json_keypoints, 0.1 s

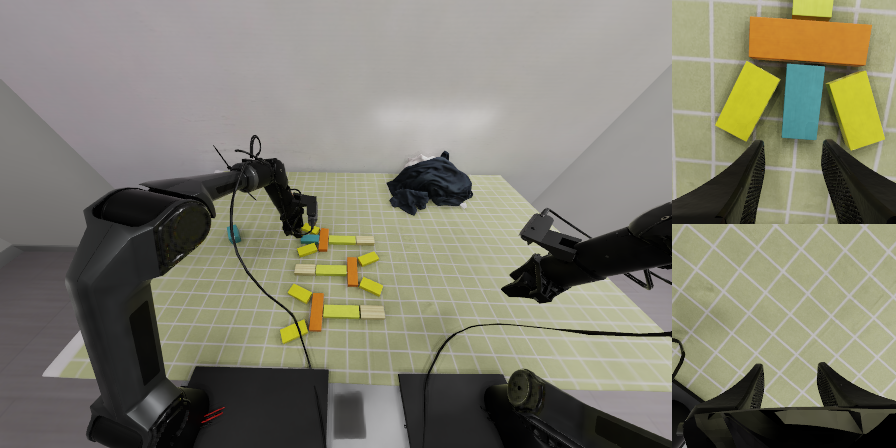R 200 -368 117, 18 16 -97, 64 -77 -1, 45. L 420 138 48, 3 -18 -98, -100 -4 -3, 39. Camera 16 28 504, 68 -1 -73, -1 -100 1
{"right": {"points": [178.5, -387.2, 233.1, 178.9, -343.4, 116.7, 220.8, -393.5, 116.3]}, "left": {"points": [415.8, 160.2, 166.1, 390.8, 137.2, 47.3, 449.3, 139.7, 49.0]}}

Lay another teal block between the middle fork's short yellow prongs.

{"right": {"points": [178.2, -387.1, 233.1, 178.5, -343.2, 116.7, 220.8, -393.8, 116.4]}, "left": {"points": [417.2, 187.9, 176.7, 394.2, 162.6, 58.0, 450.8, 177.7, 58.3]}}
